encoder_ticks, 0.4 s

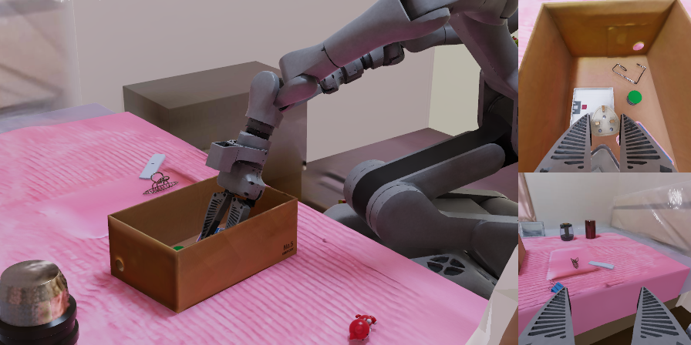R joints -127 3 9 -163 4 -17 5, 341 -272 162, 93 -3 -37, -2 -100 3, 119. L joints -55 39 137 -87 -159 2 47, 669 301 50, 43 21 -88, 44 -90 0, 51. Camera 1016 1764 833, -27 -88 -38, -96 29 0
605,2087,2148,198,2095,1853,2105,119,1421,2492,3607,1053,243,2065,2580,51

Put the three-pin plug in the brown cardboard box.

605,2087,2148,198,2095,1853,2105,119,1430,2491,3604,1059,249,2064,2579,10
